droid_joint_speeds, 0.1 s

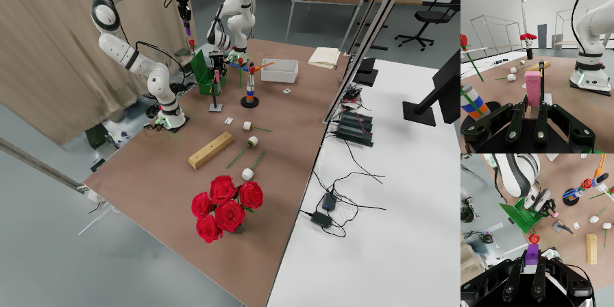R joints 38 -38 34 -110 21 75 5, -27 -162 522, -2 -5 -100, 91 -41 0, 29. L joints -44 19 -41 -135 147 135 -147, 137 -116 179, 44 -82 -37, -89 -46 -5, 28. Camera 871 -1132 882, -33 50 -80, 86 50 -5

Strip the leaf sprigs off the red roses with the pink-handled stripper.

[0.00, 0.00, 0.00, 0.00, 0.00, 0.00, 0.00, 1.00, 0.01, 0.16, 0.02, 0.19, 0.00, 0.05, 0.12, 1.00]
